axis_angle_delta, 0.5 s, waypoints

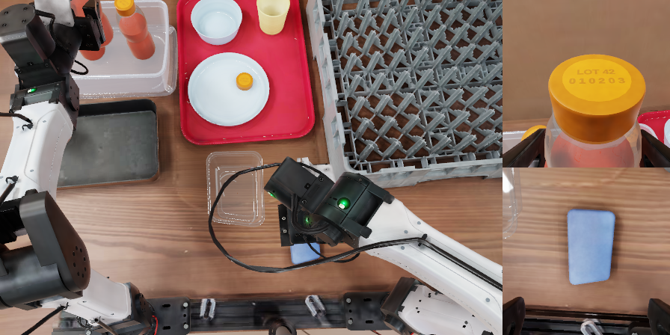R 149 -81 143, 9 2 -100, 5 -100 -1, 79. L 537 319 269, 96 -8 -25, -8 -100 -2, 60. Camera 24 31 890, 30 -1 -95, -3 -100 0

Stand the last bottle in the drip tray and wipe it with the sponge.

right position: 0.3 -0.2 -0.3; rotation: -0.85 -0.35 -0.39 1.3; gripper: 8.0
left position: 0.8 1.3 -11.2; rotation: -0.13 -0.05 0.99 1.7; gripper: 4.8
